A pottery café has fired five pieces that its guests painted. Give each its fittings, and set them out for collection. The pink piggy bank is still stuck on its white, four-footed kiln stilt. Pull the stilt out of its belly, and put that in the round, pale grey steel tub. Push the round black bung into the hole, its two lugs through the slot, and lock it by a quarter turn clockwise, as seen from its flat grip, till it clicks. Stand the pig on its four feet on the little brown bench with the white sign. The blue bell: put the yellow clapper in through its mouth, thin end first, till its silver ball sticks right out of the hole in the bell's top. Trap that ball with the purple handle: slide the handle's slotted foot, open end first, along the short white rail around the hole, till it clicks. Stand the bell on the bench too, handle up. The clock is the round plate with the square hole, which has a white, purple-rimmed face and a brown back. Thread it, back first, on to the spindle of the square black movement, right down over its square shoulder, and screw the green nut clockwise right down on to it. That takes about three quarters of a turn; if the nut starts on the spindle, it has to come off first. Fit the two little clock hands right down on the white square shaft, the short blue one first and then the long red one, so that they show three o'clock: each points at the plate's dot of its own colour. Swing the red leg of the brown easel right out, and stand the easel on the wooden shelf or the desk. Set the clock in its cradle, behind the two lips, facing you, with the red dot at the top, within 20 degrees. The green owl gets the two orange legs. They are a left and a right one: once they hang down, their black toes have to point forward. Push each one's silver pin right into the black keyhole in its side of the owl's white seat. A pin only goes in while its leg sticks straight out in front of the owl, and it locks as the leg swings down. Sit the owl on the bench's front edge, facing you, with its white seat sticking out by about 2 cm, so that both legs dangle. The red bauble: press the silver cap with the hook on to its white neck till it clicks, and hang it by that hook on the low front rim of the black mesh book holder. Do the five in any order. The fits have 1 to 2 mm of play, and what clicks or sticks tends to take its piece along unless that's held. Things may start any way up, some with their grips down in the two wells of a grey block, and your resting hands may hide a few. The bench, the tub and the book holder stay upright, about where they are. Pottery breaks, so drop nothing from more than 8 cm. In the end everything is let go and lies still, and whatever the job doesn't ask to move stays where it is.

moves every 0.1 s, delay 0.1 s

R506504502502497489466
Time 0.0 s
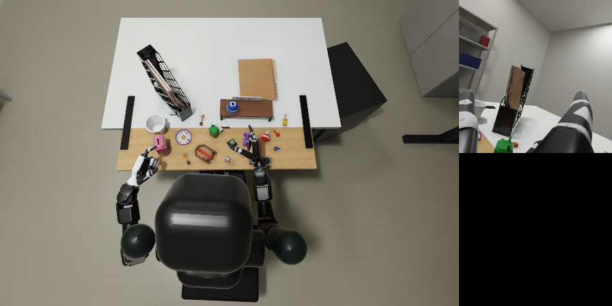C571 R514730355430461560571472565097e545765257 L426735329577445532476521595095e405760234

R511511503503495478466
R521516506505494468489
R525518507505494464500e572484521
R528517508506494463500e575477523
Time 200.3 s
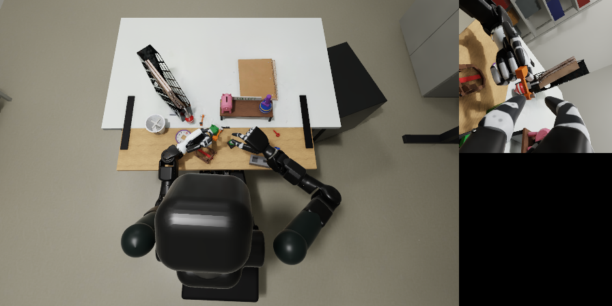C571 R504726349409522536501415552020e598732285 L485733352579439491531528591011e435762278

R493501501 L518485503482499489495
R498501501 L513488502488499493495e466500501
L509497499493500500495
L504502499496500503495
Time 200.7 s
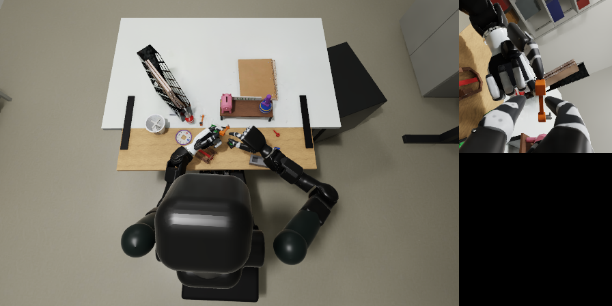C571 R502726349409521536501414552020e596733287 L492727353569428509535543583011e436762277

Le487498503
hold
hold
hold
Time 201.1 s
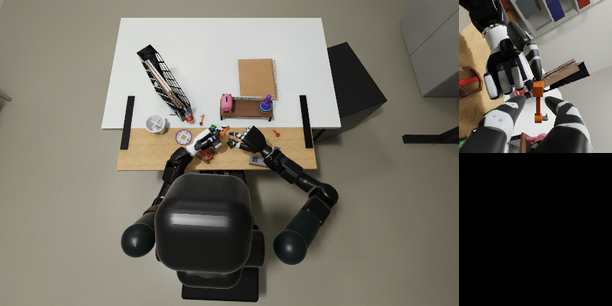C571 R502726349409521536500414552020e596733287 L492728353570429511533546582011e430762277

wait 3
R493501502
R489502504
R487501504
R488500504
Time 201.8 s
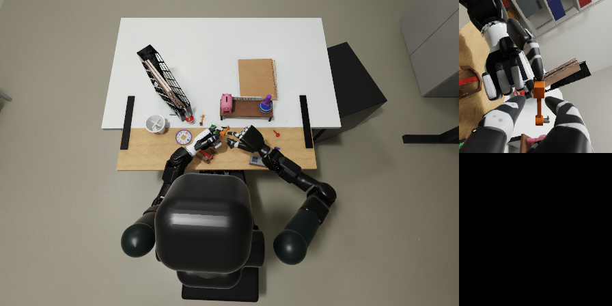C571 R500727350409522536500414552020e594733288 L492728353570429511534546582011e430762277

R492500502
R494500501
R494500502
R493500503
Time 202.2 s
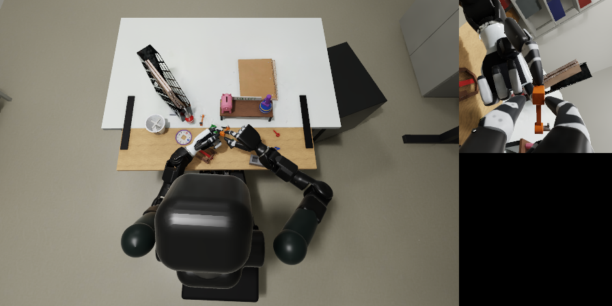C571 R497728352409522536500414552020e592734290 L492727353570429511534546582011e430762277

R494500501
R495500501
R495500501
R497500501
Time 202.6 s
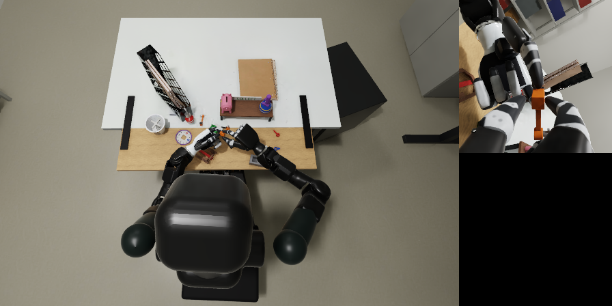C571 R495728353409522536500414552020e590735291 L492727353570429511534546582011e430762277

hold
hold
hold
hold
R499500499500500501474
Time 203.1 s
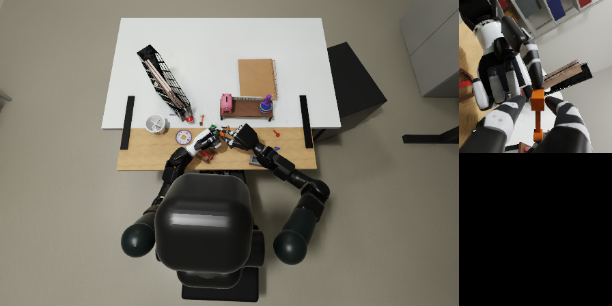C571 R495728353409522536500414552020e589735291 L492727353570429511534546582011e430762277

R500500500500500501474
R500500500499500500493
R500500500499501500493
R500500499500500500493
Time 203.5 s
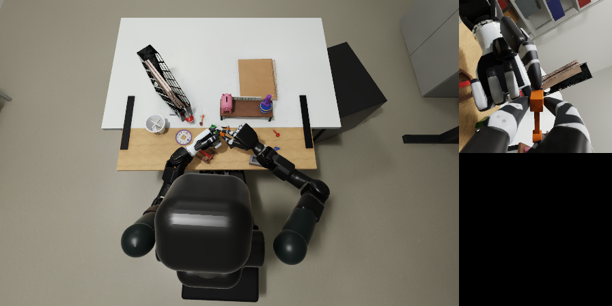C571 R494728353409521536500414552013e589735291 L492728353570430511534546582011e430762277

hold
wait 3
L500500500500500500540
L500500500500500500540
L500500500500500500523
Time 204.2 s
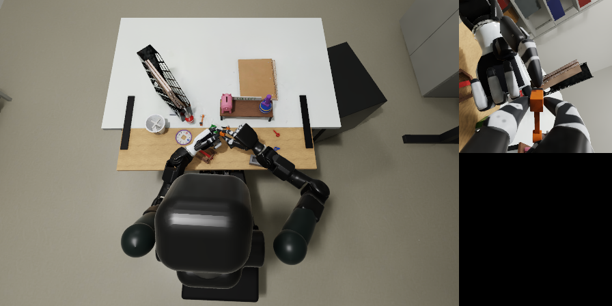C571 R494728353409522537500414552013e589735291 L492728353570430511534546582027e430762277

L500500500500500500508
hold
hold
hold
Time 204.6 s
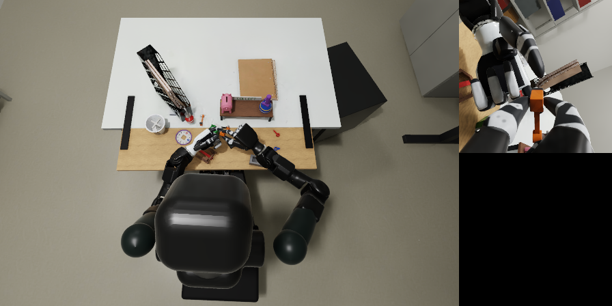C571 R494728353409522537500414552013e589735291 L492728353570430511534546582040e429761279

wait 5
L503486513502501501500
L506471526503501503500
L490478526513503514522e454468548
L473494518523506525522
L463509517526506529511
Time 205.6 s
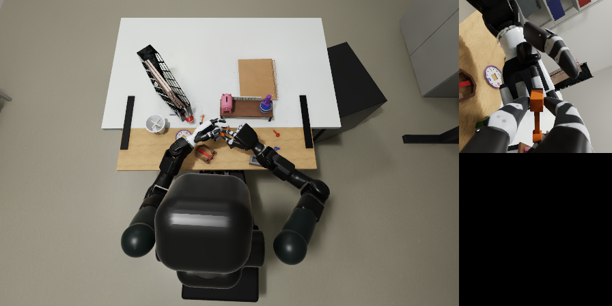C571 R494728353409522537500414552013e589735291 L493720359577436499534539586054e422754290

L465514518526505529500
L473515515525506528500e465460528
L478515514524507528500e474461527
L481517514524508529500
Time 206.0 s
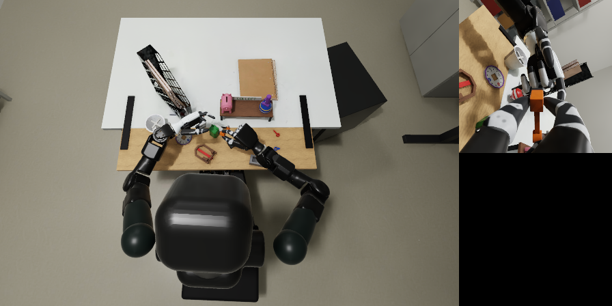C571 R494728353409522537500414552013e589735291 L481728364593479471532514594059e405739303

L484515514523508528500
L488516513522508528500
L491517512522508528500
L495517511522508529500
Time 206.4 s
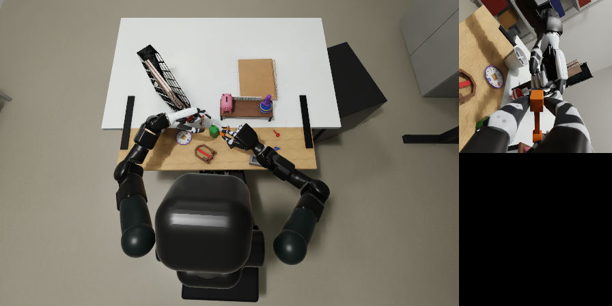C571 R494728353409522537500414552013e589735291 L476736369588527461541497591059e402727311

L499517510521509529500
L504518510520509529500
L508519509520508529500
L512520507518508528500
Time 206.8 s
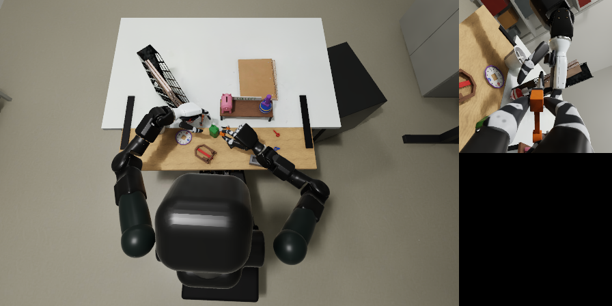C571 R494728353409522537500414552013e589735291 L475745373567567466552491585059e404720316

L515522505517507528500
L516521504514506525500
L518518501511505520500
L516514501507503514500e517490510
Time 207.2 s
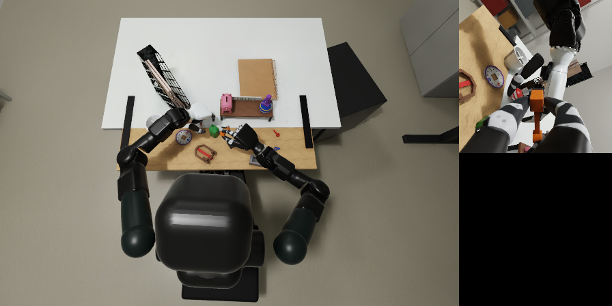C571 R494728353409522537500414552013e589735291 L479754375534592482561493579059e409716320

L514511500505503510500e514491509
L507504502503502506500
L504500501
hold
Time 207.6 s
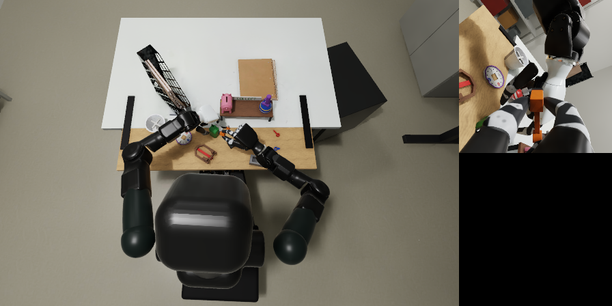C571 R494728353409522537500414552013e589735291 L483757375523596487564495576059e414714323

hold
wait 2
L500507499
L500512499
L500514498500499500500
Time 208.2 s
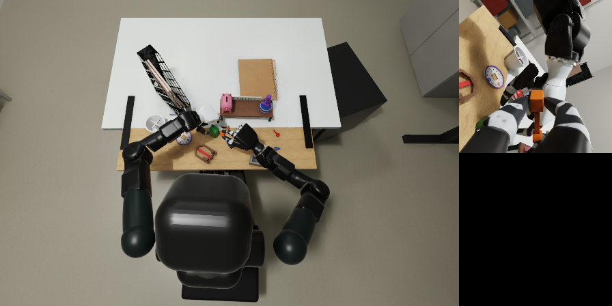C571 R494728353409522537500414552013e589735291 L483758376523597487565495576059e414714323

L499514497
L499510498
L500509499
L500509499
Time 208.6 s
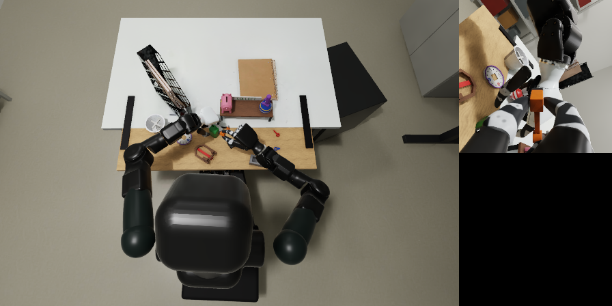C571 R494728353409522537500414552013e589735291 L483762375523597488564495577059e415716322

L501509498e500499500
L501508498e499498501
L499506499
L499502501500499500460
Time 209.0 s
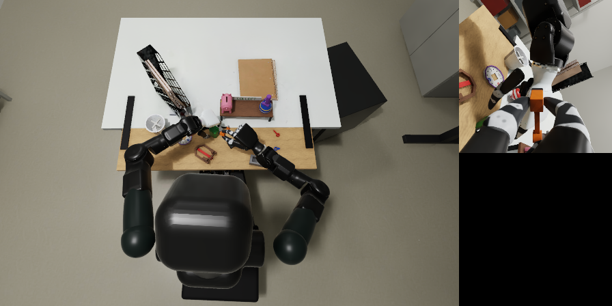C571 R494728353409522537500414552013e589735291 L483766374522597487564496577059e415717322

L499500501500499500460
L499500501500500500463
L499500501500500500467
L499500500500500500467
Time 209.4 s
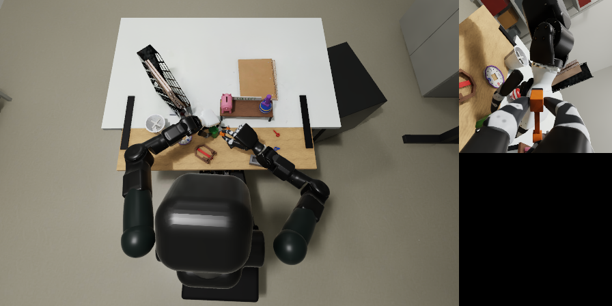C571 R494728353409522537500414552013e589735291 L483766375522597487564496577039e415716322

L499500500500500500467
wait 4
R503488500490498505493 L499478497499500497490
R506475499479496511493 L498457495499500495490
R506472496474495514493 L497454481497499482490
R506476495472494515493 L497462467494499469490
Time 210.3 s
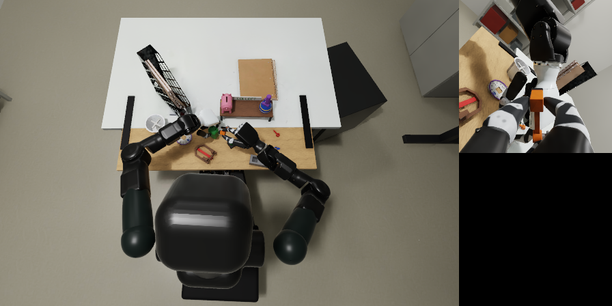C571 R495721352405516527509432573013e590734291 L485753370533593483564491577039e409716319

R504482493470493515493 L490478456490499465490
R503483493470493516493 L486488453488499466490
R503486492471493516493 L488488453488499467490
R503490492471493515493 L491488454489499468490
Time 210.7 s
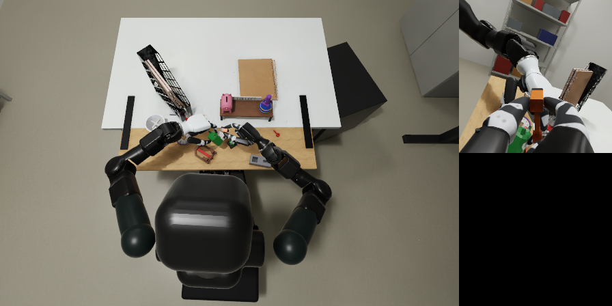C571 R497714350401502515513466593013e591734291 L483744355569567471557476579039e396723309

R505495493470493515493 L492492460490499473490
R506497495470494515493 L493494465491499477490
R505503495469494515493 L496496475494499483490
R504506494469493516493 L498497481496500487490
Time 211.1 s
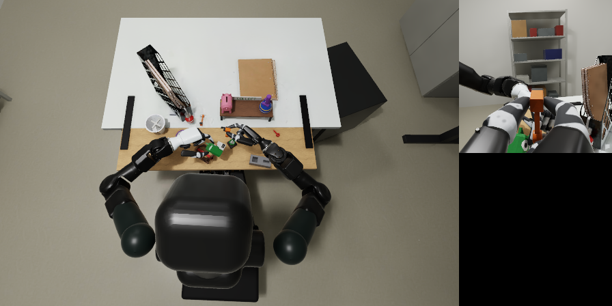C571 R500711349402484509507511599013e590736288 L481740341587534465546468583039e388734295

R504508493469493516493e506501493 L500497490497500493490
R504508494469493516493e509498494 L500499496
R507510497470495515493 L501498499
R509512499470496515493 L501498500
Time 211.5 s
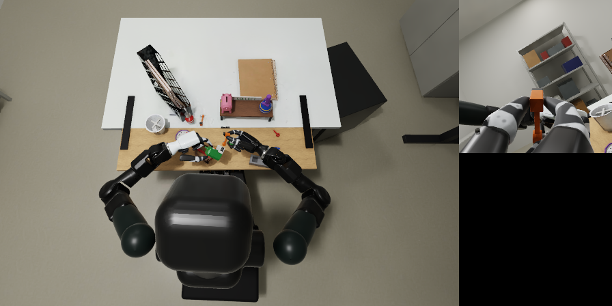C571 R500711345409459510484555582013e591739285 L480739337590526464543467584039e387737290

R506520495470494514493e506503489 L500498500
R506523496471494514493e509500491 L500497500
R504524500477496511493 L500498500
R502525503482498509493
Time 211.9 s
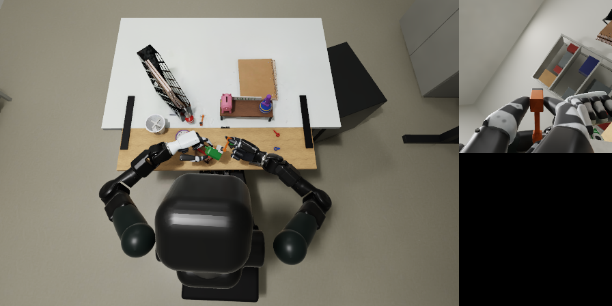C571 R502719343418447521464577554013e592740282 L480739337590525464543467584039e387737290

R496522504490498505493e498500503 Le497495503
R492517505498499502493e498494511 Le496494503
R497505507
R500495506
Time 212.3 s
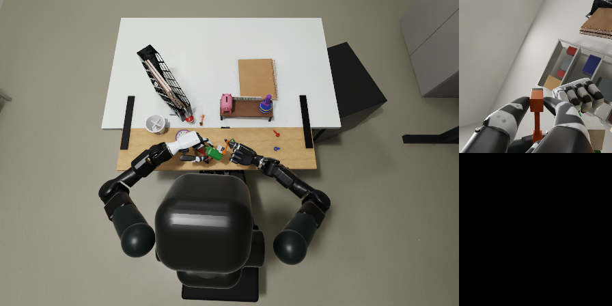C571 R500727344420446524460580545013e591741282 L481739337590524463543467584039e387736291

R500497501
hold
hold
hold
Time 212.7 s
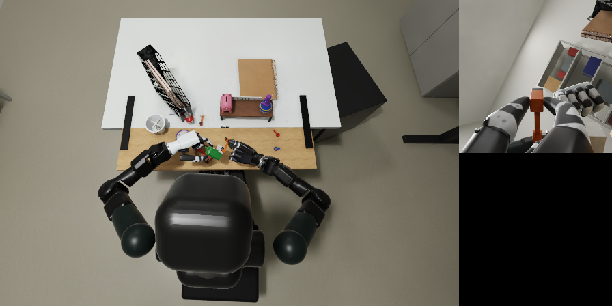C571 R500726345420445524460579546013e591740283 L481738337590525464543467584039e387736291

hold
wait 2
R499501503499501498493
R499503505499502496493
R499502503499502497493
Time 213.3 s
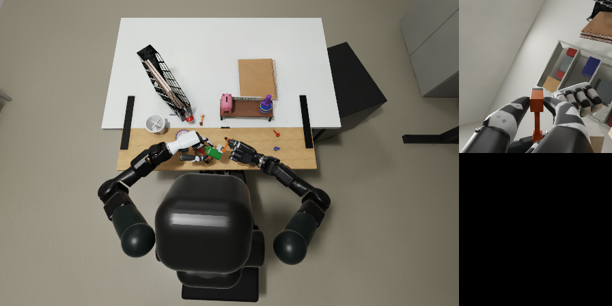C571 R500727346419447525462580546013e591740283 L481738337590524464543467584039e386736291

Re504494504
Re504494504
R501498501
R501497501
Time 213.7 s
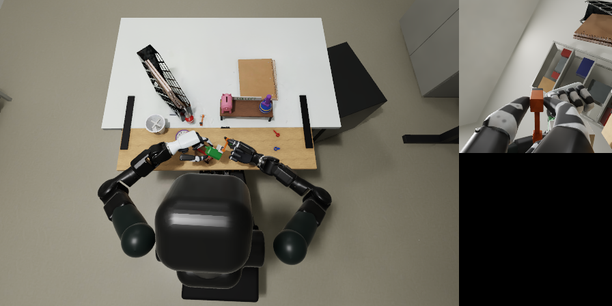C571 R500728347418449527464581546013e592739284 L481738337590524464543467584039e386736291

hold
hold
hold
hold
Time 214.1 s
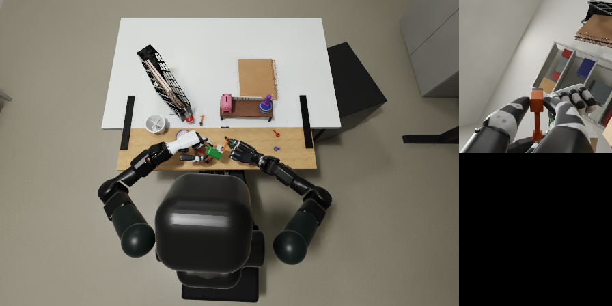C571 R500727347419448527464581546013e592738284 L481738337590524464543467584039e386736291

R500500499
R499500499
R499503501
R499505502e501495506
R497505502e500494507
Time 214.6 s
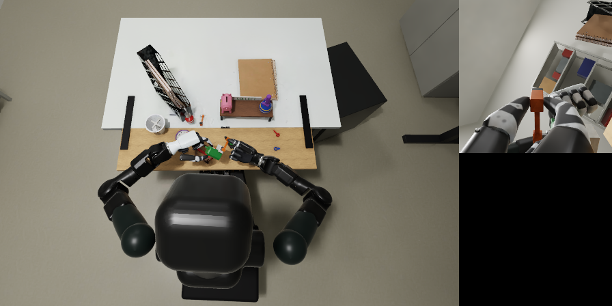C571 R500728346419448527463581546013e592738285 L481738337590524464543467584039e386736291

R497503504
R498503505
R497505503501500500493
R497506502
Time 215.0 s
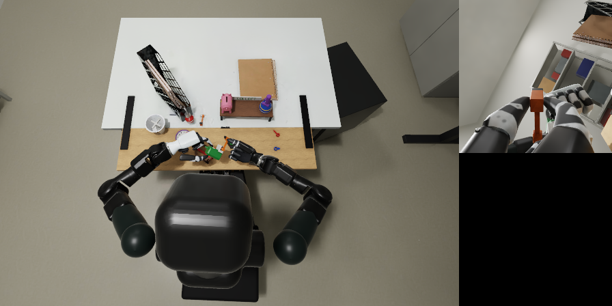C571 R500729347419448527464581546013e592737286 L480739338590525464543467584039e386736291

R496506503
R497504502
R498502500e499497504
R499502500e501497503
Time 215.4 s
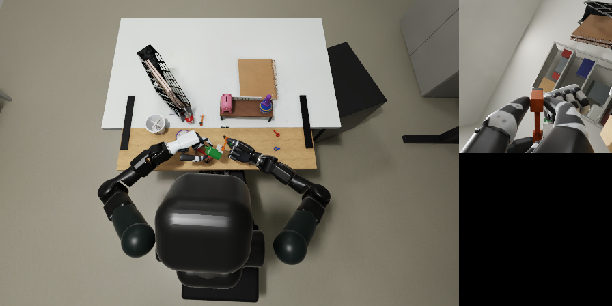C571 R499731348419448527463581547013e591737287 L480739338590525464542467584039e386736291

R500500500
hold
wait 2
R504503499495509506493
R508504497491519511493
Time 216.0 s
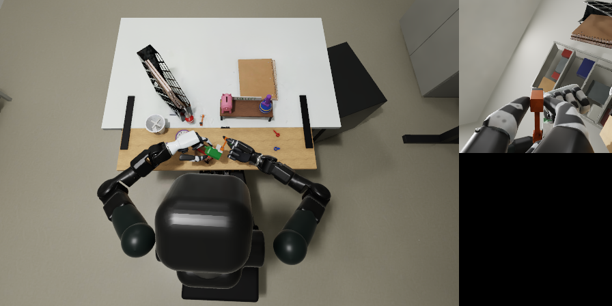C571 R499730349421447530464580548013e590740285 L480738338590525465542467585039e386735291

R511510494488523514493
R509513491487522515493 L501502498
R508514490488522514493 L500502498
R507513490488523514493e455543445
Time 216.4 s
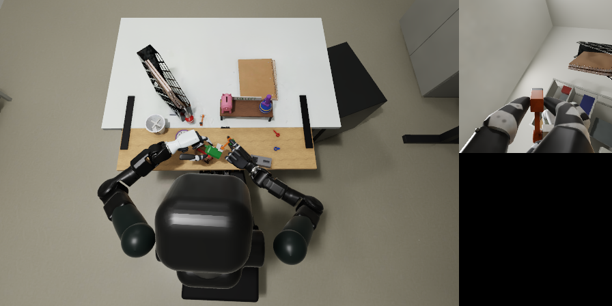C571 R503732347445440558464580549013e582751272 L480738338590525465542466584039e386735291

R506513489487523515493e444541441
R506515488486524517493
R502511491491514511493
R499506495495505506493e478508481
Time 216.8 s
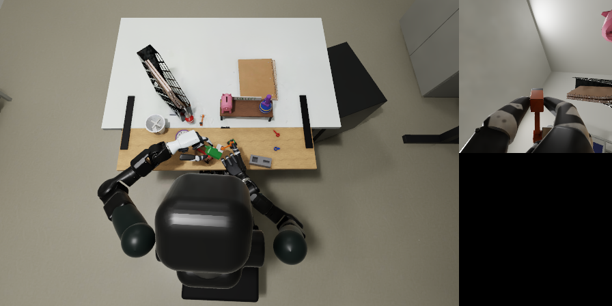C571 R505735344474442577463580548013e567762258 L480738338590525464543467584039e386735291

R499502499e491504491
hold
R500502499
R501502499
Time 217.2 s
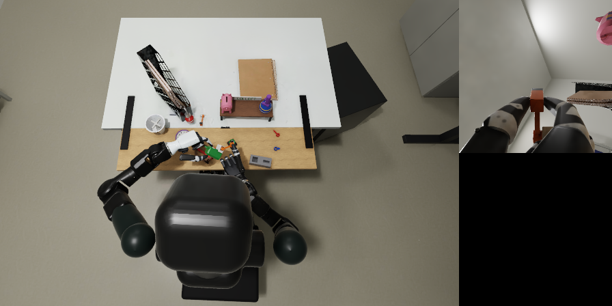C571 R505735344475442578463580548013e563763255 L480738338590525464543467584039e386735291

hold
hold
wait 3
R500500500500500499531
R500500500500500500531
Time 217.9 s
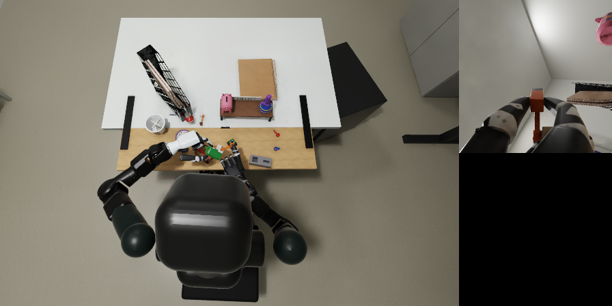C571 R506736344476442578464580548014e563763254 L480738337590525464543467584039e386735291

R500500500500500500516
R500500500500500500506
R500499500501500500505
hold
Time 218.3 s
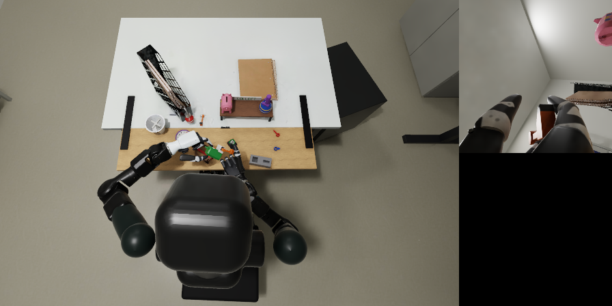C571 R506736344476443578464580547029e563763254 L480738337590525464543467584039e386735291

hold
hold
hold
R519507502500500499500
R538515505500500497500
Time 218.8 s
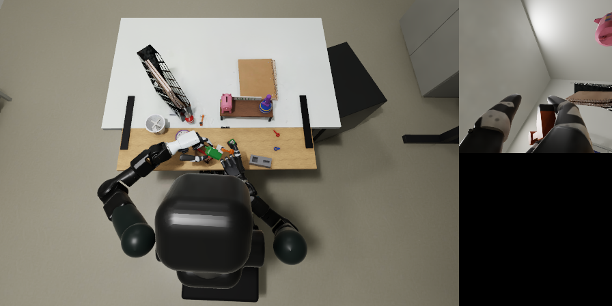C571 R506735344476442578463580548029e564763254 L480738337590525464543467584039e386735291

R542508503503508485523e521497482
R536495499507515473523e508500480
R522490495507516473512 L500487513509495504490
R513489495507516474505 L500472525518489508490
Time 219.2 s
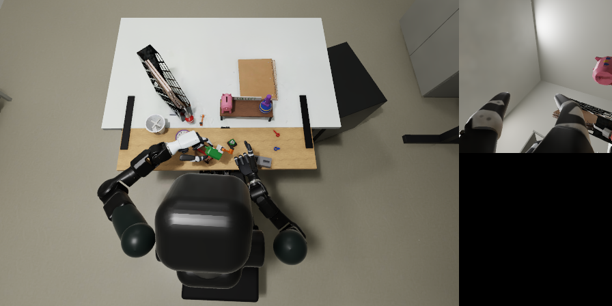C571 R521736345472443578493582557050e569762249 L481739338590527465542466584039e386735292

R511488497508517473500e486504490 L501457531524484509490
R509488497508516473500e482505489 L502452531526482509490
R504492497507516475500 L503452530525479507490
R501493498508516474500 L504452530523478505490
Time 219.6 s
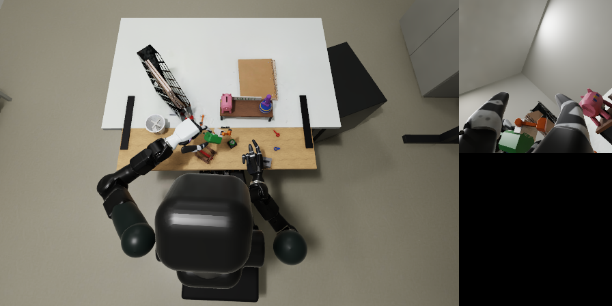C571 R526730344468447578545564562051e566763247 L480724353588546506525442578039e391733297

R501492499508516473500 L512454527520477500490
R501492499508516473500 L519456526517475496490e585550510
R500492499509516474500e491502502 L542473509499485483490e611559499
R498493500509516473500e490502503 L560492492484496473490
